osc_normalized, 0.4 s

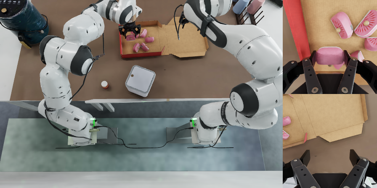R 467 -263 270, 0 0 -100, -21 -98 0, 81. L 554 84 63, -12 1 -99, 6 -100 -1, 64. Camera -156 16 1131, 27 0 -96, -1 -100 0

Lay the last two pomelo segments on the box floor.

[0.000, 0.005, 0.003, 0.000, -0.002, -0.343, -0.86, 0.000, -0.002, -0.120, -0.008, 0.003, 0.012, 0.45]
